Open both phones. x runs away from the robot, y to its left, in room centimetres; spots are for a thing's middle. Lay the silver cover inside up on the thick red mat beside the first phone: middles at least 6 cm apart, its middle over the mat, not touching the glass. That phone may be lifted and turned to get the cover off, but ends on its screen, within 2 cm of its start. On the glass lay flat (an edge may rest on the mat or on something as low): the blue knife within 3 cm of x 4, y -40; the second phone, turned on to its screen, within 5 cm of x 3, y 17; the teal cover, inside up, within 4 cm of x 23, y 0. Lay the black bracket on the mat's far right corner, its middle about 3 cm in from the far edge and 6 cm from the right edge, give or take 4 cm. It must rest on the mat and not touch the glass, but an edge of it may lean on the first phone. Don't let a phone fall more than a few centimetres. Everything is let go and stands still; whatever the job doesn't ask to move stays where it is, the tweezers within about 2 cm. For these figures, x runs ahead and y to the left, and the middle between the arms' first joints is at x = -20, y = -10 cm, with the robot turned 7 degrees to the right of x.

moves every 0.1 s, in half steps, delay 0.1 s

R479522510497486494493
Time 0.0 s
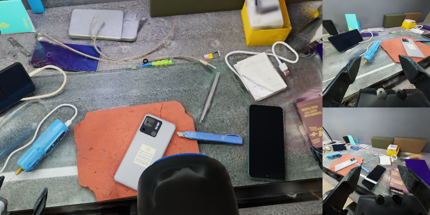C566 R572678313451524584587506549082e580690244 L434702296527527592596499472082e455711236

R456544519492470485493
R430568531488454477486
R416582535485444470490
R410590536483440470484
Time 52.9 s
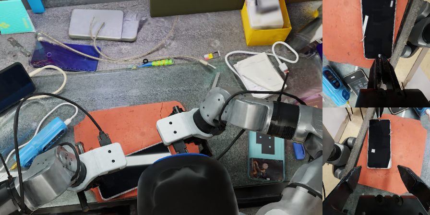C566 R501715318446581479462499593082e567668308 L466715301528595511537500407000e426667269

R502506500 L496502502
R502504498
R502504498
R500504498
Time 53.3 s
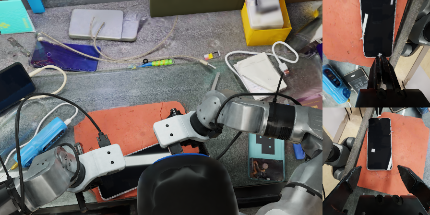C566 R502716318446581479463499593082e566669308 L466715300527596511536501407000e426666268

R500504498
R502504498
R502504498
R502504498
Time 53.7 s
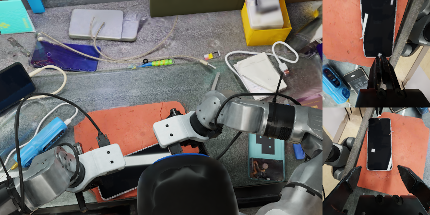C566 R501716318446581479463499593082e566669308 L466715301527596511537500407000e426666268

hold
hold
hold
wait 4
R496514502500500500490 L498506502
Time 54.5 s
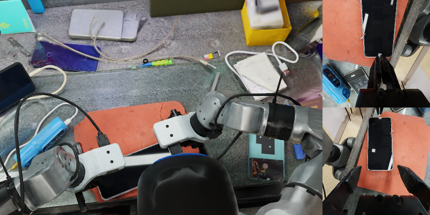C566 R502716317446581479463500593082e566669308 L466715301527596511537501407000e426666268

R492528503502502502489 L498512504
R494522503502500502493 L498516504
R497510506 L498514504
L500510502
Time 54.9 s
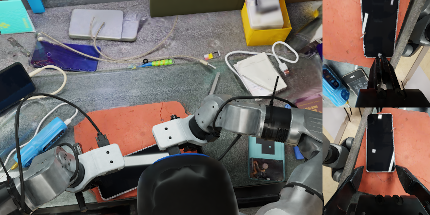C566 R501720317445581478465501594072e566671309 L465717301527596511537500407000e426667268

L500504502
hold
hold
hold
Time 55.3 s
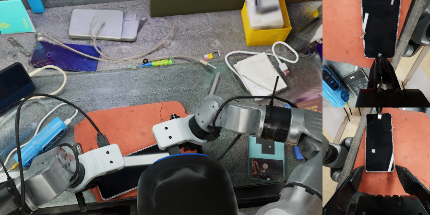C566 R501720318445581479465500593072e566671309 L465717301527596512537501407000e426667268

L500508498
L498512496498500502500
L497512494
L496512496498498502500
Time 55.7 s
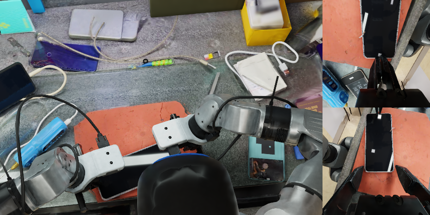C566 R501720318445581479464500593072e566671309 L465718301527596511537500407000e426667268

L497514494496498502500
L495518491494498503500
L493520491494496503500
L493522491494496503500
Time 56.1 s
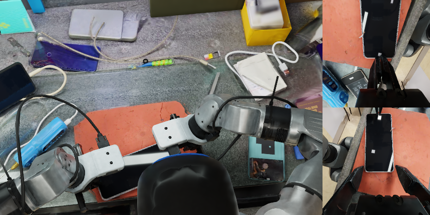C566 R501720318445581479464500593072e566671309 L465718301527596511537500407000e426667268

L493522489494496503500
R500502500 L493522491494496503500
R498506500 L493520491494496503500
R498510500 L493520491496496504500
R500512498502500500500 L495520491496496504500
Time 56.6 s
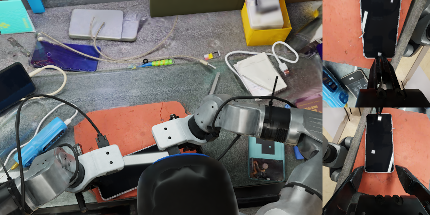C566 R500720318445581479464500593072e565672309 L465718301527596511537500407000e426667268

R502512500 L495520491496496504500
R502510500 L493520491496496504500
R502510500 L495520491496498504500
R502510500 L495520491496498504500
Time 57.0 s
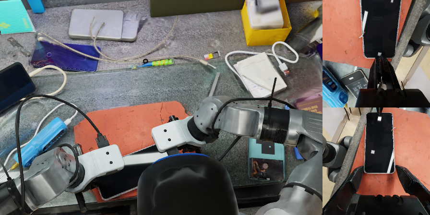C566 R500721318445581479463498593072e565672309 L465718301528596511538500407000e426667268

R504508500 L495520491494498503500
R504508498 L493520491496498504500
R504508500 L493520491496496504500e500498502
R504508500 L495520491496496504500
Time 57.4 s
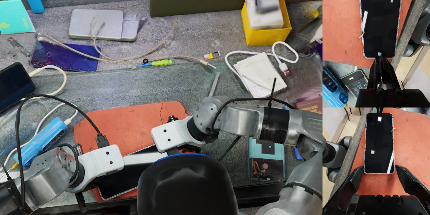C566 R500721318444581479463498593072e565672309 L465718301528596511537500407000e426667268

R504508500 L495522489494496503500
R504508500 L495520491494496503500
R504508500 L495520491494496503500
R504508500 L495520491494496503500
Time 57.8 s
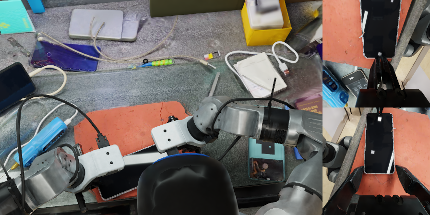C566 R500721318444580479463498593072e565672309 L465718301527596511537500407000e426666268

R504508500 L493520491494496503500
R504508498 L493520491496496504500
R504508498 L493520491496496504500
R504508500 L495520491496498502500
R506510501 L495520491494498503500
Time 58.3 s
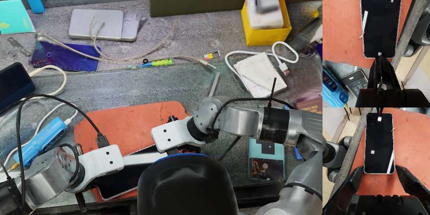C566 R500721318444580479463498593072e565672309 L465718301527596511537500407000e426666268

R510512501496502496500 L495520491494498503500
R508512501 L493520491494496503500
R508512499 L493520491496496504500
R508512499 L493520491496496504500
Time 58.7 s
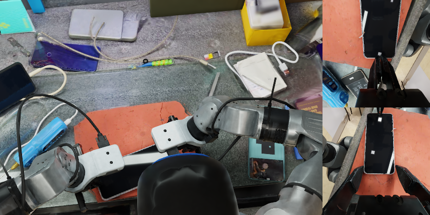C566 R500721318444580478462499593072e565672309 L465718301527596511537500407000e426666268

R508510499 L495520491496496504500
R508510499 L495520491496496504500
R508510499 L495520491496496504500
R508510499 L495520491496498504500
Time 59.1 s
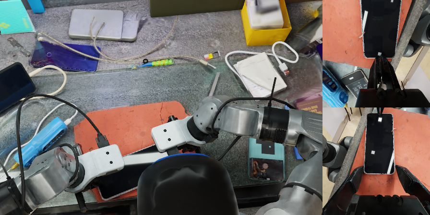C566 R500721318444580478462499593072e565672309 L465718301527596511538500407000e426666268

R508510499 L495520491494498503500
R508510499 L495520491496498504500
R508510499 L493520491496498504500
R508510499 L493520491496496504500
R508510499 L495520491496498504500
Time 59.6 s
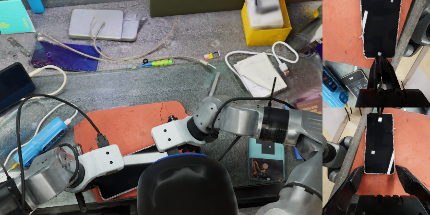C566 R500721318444580478462499593072e565672309 L465718301527596511537500407000e426666268

R508510499 L495520491494498503500
R508510499 L495520491494496503500
R508510501498502496492 L493520491496496504500
R508510501498502496492 L491520491496496504500
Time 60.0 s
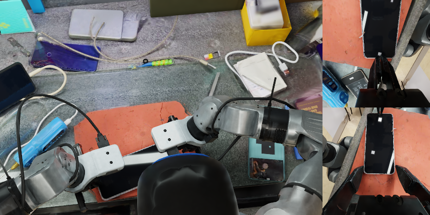C566 R500721318444580478462499593071e565672309 L465718301527596511537500407000e426666268

R508510501498504496494 L493520491496496504500
R508510499498502496494 L495520491494496503500
R506510499498502496494 L495520491494496503500
R508510501498502496504 L493520491494496503500
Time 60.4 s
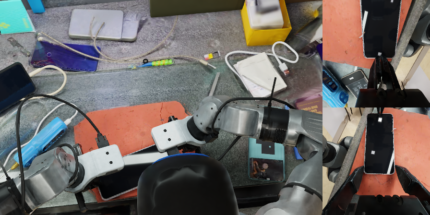C566 R500721318444580478462499592070e565672309 L465718301527596511537500407000e426666268

R508510501 L493520491496496504500
R508510499 L493520491496496504500
R508510499 L495520491496498504500
R508510499 L495520491496498504500
R508510499 L495520491496498504500
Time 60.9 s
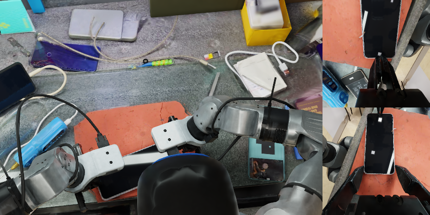C566 R500721318444580478462499592070e565672309 L465718301527596511537500407000e426666268

R508510499 L495520491496498504500
R508510499 L495520491496498504500
R508510499 L495520491496498504500
R508510499 L495520491496498504500
R508510499 L495520491496498504500
R508510499 L495520491496498504500
R508510499 L495520491496498504500
R508504499 L496512496498498502500
R508500501 L500504498500500502500
R508500501 L502492502502500500518
R508500501 L504482502502502500518
R506500501 L514472504505502489525
R506502501 L523466507508502481514
R506500503 L543478513516502464529
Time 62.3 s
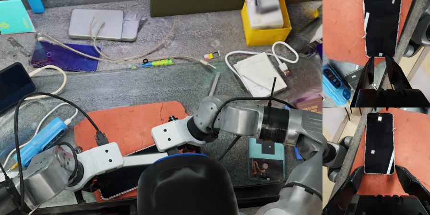C566 R500721318445580478462499593070e565672309 L465716302529595513538501407025e426665267

R504500502 L558490522522504450523
R504500502 L561498527524502444533
R504500502 L565494533528504445522
R504500500 L550494526523502458522
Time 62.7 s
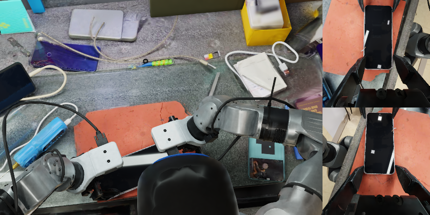C566 R500721318445581478462499593070e565672309 L475716304556580522538499407070e426661261

R504500500 L536496518518502468512
R504502502 L521496508510502481506
R504502502 L512498503505500490500
R504500502 L506498501
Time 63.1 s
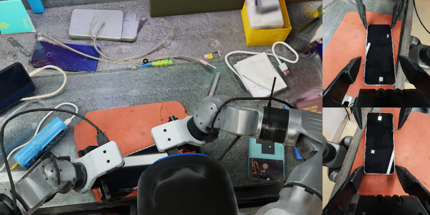C566 R500721318445581479462499593070e565672309 L479716307566570528537501407081e426663261

L504500498
R504500500 L502500496
R504500502 L502498496
R504500502 L502498496
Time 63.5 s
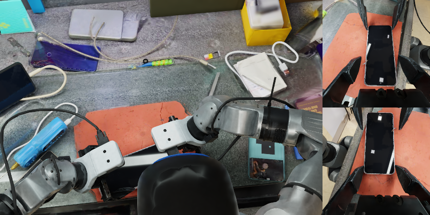C566 R500721318445581479462499593070e565672309 L479716307566569528538502407081e426663261

R504502502
R504500500
R504500500
R504500500
R504500502
R504500502
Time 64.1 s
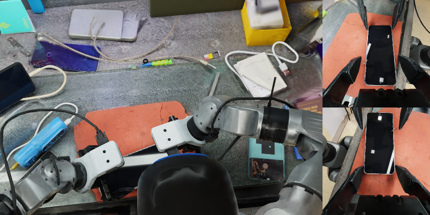C566 R500721318445581479463499593070e565672309 L479716307567569528538501407081e426663261

R504502502
R504500502
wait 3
L506508501
L510516501500502500500
L506524499
L500528500
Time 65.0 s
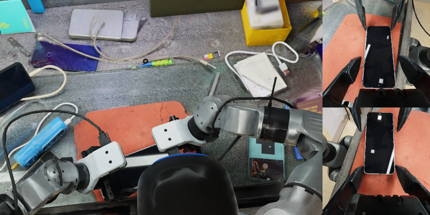C566 R501721318445581479463499593070e565672309 L480717307568568528537501407081e426665261

L492526499498498504500
L490522497496498504500
L487520495493496505500
L488516497495498506500
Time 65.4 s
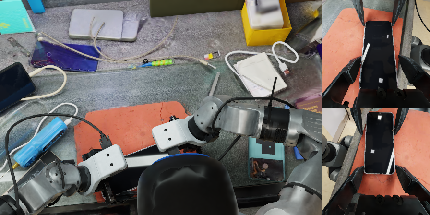C566 R501721318445581479463499593070e565672309 L480721306567569527538500407081e425667262

L492512497496498504460
L492512497496498504460
L494510495496500504460
L494512495496500504460
